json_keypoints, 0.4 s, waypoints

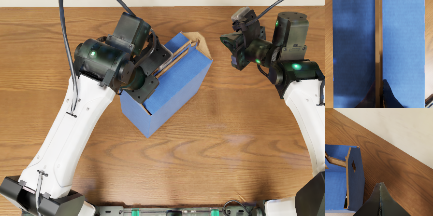R 458 -130 258, 62 61 -49, 70 -72 -1, 0. L 324 78 261, 24 -25 -94, -71 -71 1, 5. Camera 53 36 883, 32 0 -95, 0 -100 0
{"right": {"points": [382.6, -202.7, 316.3, 450.7, -122.4, 257.7, 464.6, -136.8, 257.6]}, "left": {"points": [295.9, 107.7, 373.4, 315.5, 68.6, 261.0, 333.4, 86.5, 260.7]}}

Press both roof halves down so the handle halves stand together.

{"right": {"points": [382.5, -202.6, 316.2, 450.5, -122.4, 257.6, 464.4, -136.8, 257.4]}, "left": {"points": [298.3, 107.7, 365.5, 320.6, 70.0, 253.4, 334.8, 84.2, 253.2]}}
